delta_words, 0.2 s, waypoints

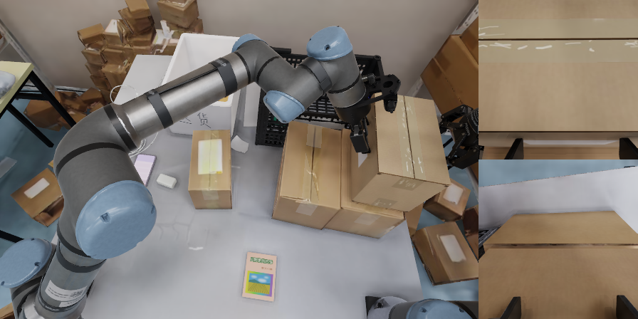R 497 570 370, -29 95 7, -21 1 -98, 87. L 334 569 406, 55 83 -12, -21 0 -98, 88. Camera 902, 0 86 52, 100 0 0

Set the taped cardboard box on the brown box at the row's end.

R left 3 down 10 away 1 tipleft 1 L right 8 down 11 away 3 tipaway 0
